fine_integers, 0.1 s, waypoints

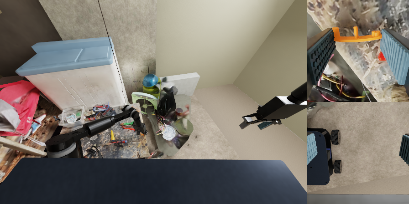R 352 -492 461, 0 2 -100, 0 -100 -2, 84. L 507 109 23, 6 -3 -100, 29 96 -1, 49. Base. Camera 109 -2 923, 66 0 -75, 1 -100 0
35235,-49184,46083,-31245,26,-47,8440,50710,10905,2290,4528,30401,-247,4937,0,0,0

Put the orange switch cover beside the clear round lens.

35236,-49187,46097,-31247,25,-41,8440,50781,10997,2444,4537,30387,-104,4555,0,1,1
